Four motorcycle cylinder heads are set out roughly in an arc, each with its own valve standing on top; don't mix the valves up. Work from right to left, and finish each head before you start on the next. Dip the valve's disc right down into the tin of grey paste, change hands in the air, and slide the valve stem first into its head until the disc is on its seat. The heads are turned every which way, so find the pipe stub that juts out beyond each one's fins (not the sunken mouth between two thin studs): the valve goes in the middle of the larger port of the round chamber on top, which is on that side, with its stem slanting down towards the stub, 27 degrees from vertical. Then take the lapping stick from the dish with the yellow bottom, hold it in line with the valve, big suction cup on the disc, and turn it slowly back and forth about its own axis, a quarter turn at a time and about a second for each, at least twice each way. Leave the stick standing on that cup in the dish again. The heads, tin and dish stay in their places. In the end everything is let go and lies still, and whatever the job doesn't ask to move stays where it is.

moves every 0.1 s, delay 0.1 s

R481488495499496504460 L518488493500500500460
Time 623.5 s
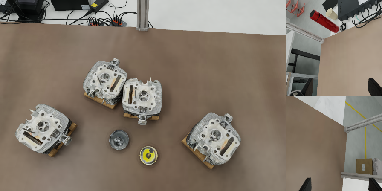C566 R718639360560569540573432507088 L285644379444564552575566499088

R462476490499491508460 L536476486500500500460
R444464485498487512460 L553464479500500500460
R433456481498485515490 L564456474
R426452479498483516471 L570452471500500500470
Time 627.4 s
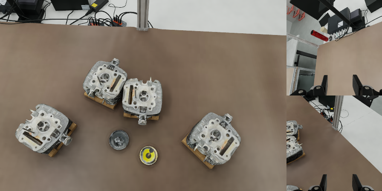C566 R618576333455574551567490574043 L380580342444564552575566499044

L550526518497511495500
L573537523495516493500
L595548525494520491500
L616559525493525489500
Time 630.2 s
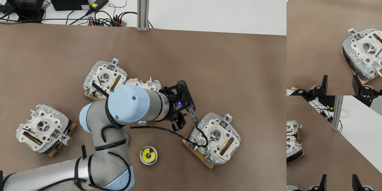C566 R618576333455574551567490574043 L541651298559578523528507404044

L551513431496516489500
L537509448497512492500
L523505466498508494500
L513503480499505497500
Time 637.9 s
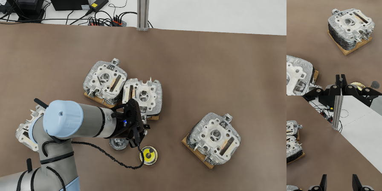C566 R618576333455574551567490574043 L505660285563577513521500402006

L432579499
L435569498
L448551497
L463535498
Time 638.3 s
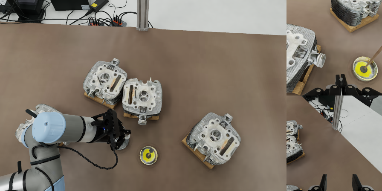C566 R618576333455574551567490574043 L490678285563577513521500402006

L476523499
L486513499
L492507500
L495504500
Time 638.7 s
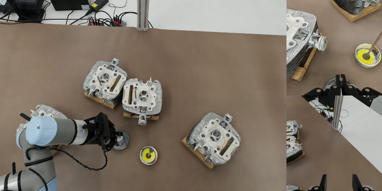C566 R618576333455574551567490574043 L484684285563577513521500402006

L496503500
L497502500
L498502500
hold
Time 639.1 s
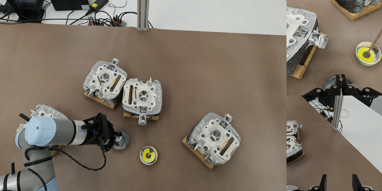C566 R618576333455574551567490574043 L483685285563577513521500402006

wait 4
L501509500
L501527500
L501536500
L502532500
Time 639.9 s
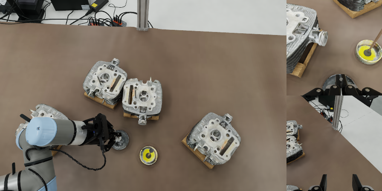C566 R618576333455574551567490574043 L482689285563577513521500402006

L501523500
L501513500
L501506500
L501502500
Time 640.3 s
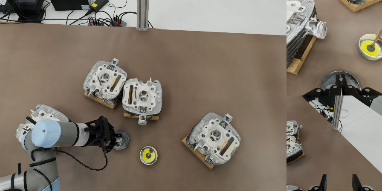C566 R618576333455574551567490574043 L482694285563577513521500402006

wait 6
L500501499
hold
L500502500
L500502500
L500502500
L500502500
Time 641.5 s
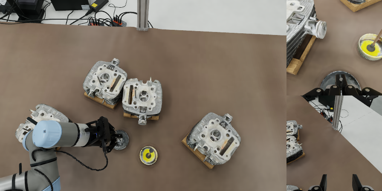C566 R618576333455574551567490574043 L483695285563577513521500402006

L500502500
L499502500
L499502500
L499502500
L499502500
L499502500
L499484500
L499466500
L505446508498495494495
L511432518496490488495
L516424526493486482495
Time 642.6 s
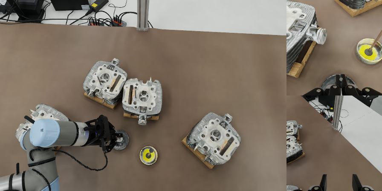C566 R618576333455574551567490574043 L484686285564575514523498403006

L520419531491483478495
L523416533490482475495
L518435526492486480495
L519434526491487479495
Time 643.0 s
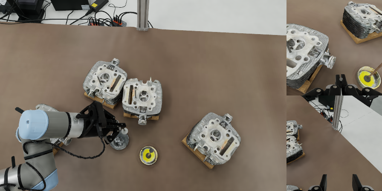C566 R618576333455574551567490574043 L489668292575564518535486407006

L519433528490487478495
L521426531489486476495
L523421533487486474495
L523418535486486473495
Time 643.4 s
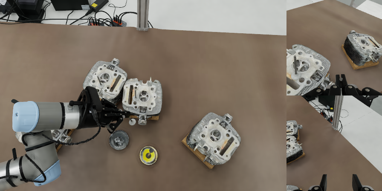C566 R618576333455574551567490574043 L494651299583551522541471413006

L524416535485487472495
L518436527489491479495
L518435528488491478495
L515444524488492478495
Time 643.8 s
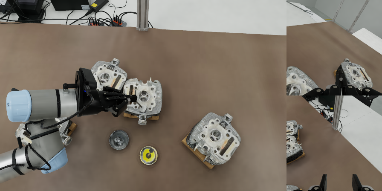C566 R618576333455574551567490574043 L500633306590535526541453422006

L514447523486492475495
L510461517470489474495
L506474512453486474495
L503486507438484474495
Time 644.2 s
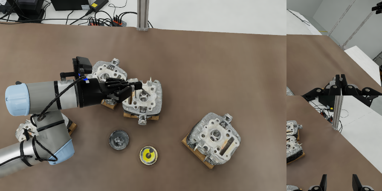C566 R618576333455574551567490574043 L503622311593522528535433435006

L501493504428484475495
L500497503423483475495
L500498502421484475495
L500499502420483475495
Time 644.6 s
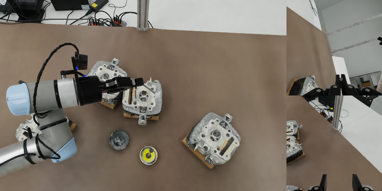C566 R618576333455574551567490574043 L503620311594519529523403490006

L500500501419483474495
L500500501428485477495
L500500500438487480495
L499501500456491486495
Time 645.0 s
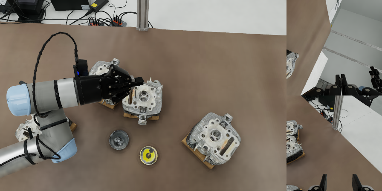C566 R618576333455574551567490574043 L503620312594519529501415552006

L499501500472494491495
L499501500485497495495
L499501500493499498495
L499501500497500499495
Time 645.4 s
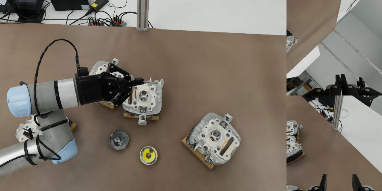C566 R618576333455574551567490574043 L503620312594519529493428569006

hold
hold
hold
hold
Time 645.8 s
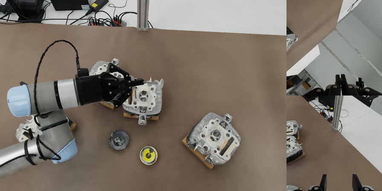C566 R618576333455574551567490574043 L503620311594519529492430571006

hold
hold
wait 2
R492503500499499500500
R471511501499496499500
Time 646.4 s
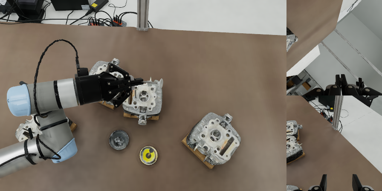C566 R618576333455574551567490574043 L503620312594519529492430571006

R440524501499491497500
R402537498499485496500
R367550490500480496500
R387542489500483497500
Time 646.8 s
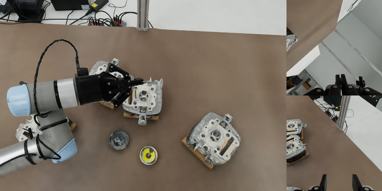C566 R602582334453575546560489579043 L503620312594519529492429570006

R368547477500480498500
R402534479500485499500
R381539466500482500500
R366541451500480501500
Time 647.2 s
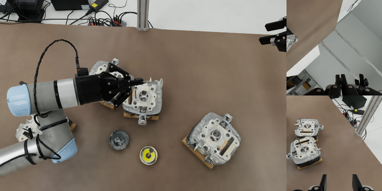C566 R574593329448576538548489587043 L503620312594519529492430571006

R389533457500483501500
R381532444500482502500
R386527438500482504500
R412520449500486503500
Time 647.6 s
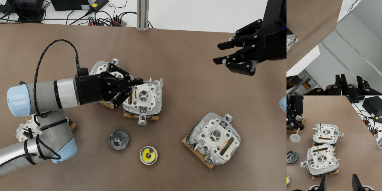C566 R545602318442576530534489593043 L503620312594519529492430571006

R420516449500488504500
R439511459500491503500
R458506470500494502500
R473503481500496501500
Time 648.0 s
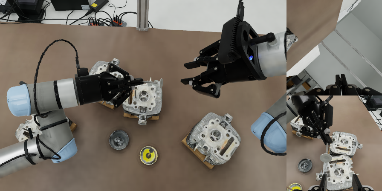C566 R527606307437574524525490596043 L503620312594519529492430571006

R486501489
R493500495
R496500497
R498499499
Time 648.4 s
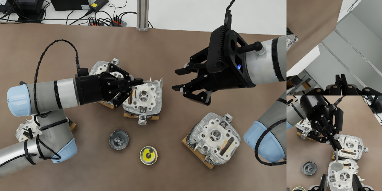C566 R524606304437574523523490597043 L503620312594519529492430571006

hold
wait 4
R492509502
R477526505
R469535507
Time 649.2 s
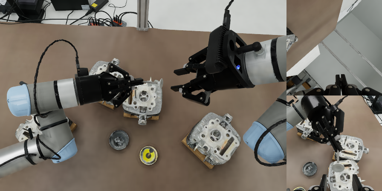C566 R522606304437574523523490597043 L503620312594519529492430571006

R473532506
R480523504
R489514502
R494508501
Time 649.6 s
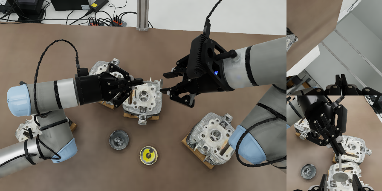C566 R516613306437574523523490597043 L503620312594519529492430571006

R497504501
R499503501
hold
hold
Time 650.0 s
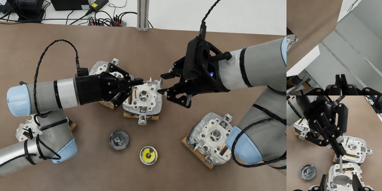C566 R515614306437574523523490597043 L503620312594519529492430571006

hold
hold
hold
R500499499500500500460
R500499499500500500460
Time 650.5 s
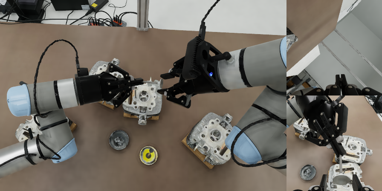C566 R515615306437574523523490597043 L503620312594519529492430571006

R500499499500500500460
hold
R500499499500500500471
R500499499500500500475
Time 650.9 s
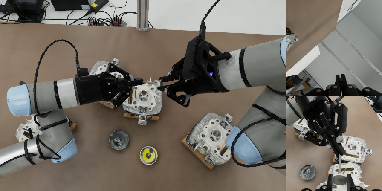C566 R515615306437574523523490597026 L503620312594519529492430571006

R500500500500500500475
R500500500500500500475 L500501501500499500539
L500500501500499500539
L500501501500499500539
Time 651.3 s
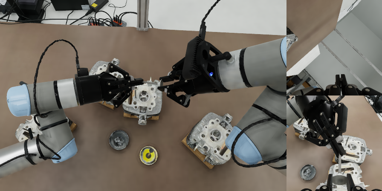C566 R515614306437574523523490597026 L503620312594518529492430571006

L500501501500499500539
L495495498500500500526
L490489497500500500511
L476475493
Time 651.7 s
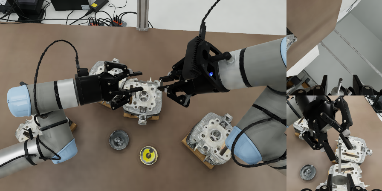C566 R515614306437574523523490597026 L503620312594518529492430570045

L464463489
L451457495503498508500
L443455501506495515500
L437456507508494523500
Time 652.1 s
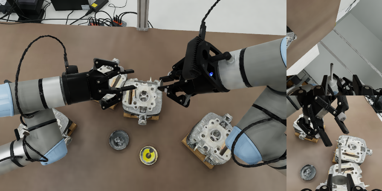C566 R515614306437574523523490597026 L494611310593521530493429570044

L434457511510493527500
L431458513511493530500
L430458514511493531500
L429458514510494532500
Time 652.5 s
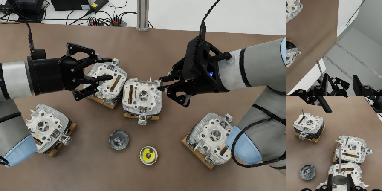C566 R515614306437574523523490597026 L479601313584538538506423563044

L429458514510494533500
L429458514509495533500
L429458514508496534500
L437463512507497534500
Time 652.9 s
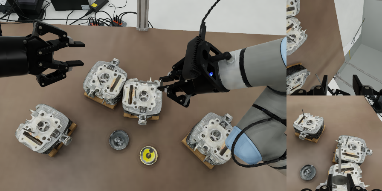C566 R515614306437574523523490597026 L464592316571554545523422558044

L446468510506498534500
L462477506516512536500
L475485503525527538500
L486491501533542540500
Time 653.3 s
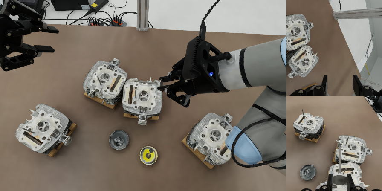C566 R515614306437574523523490597026 L450584319552569550549428549044

L493495500538551541500
L497497500540557542500
L499498500542559543500
L500498500542560543500
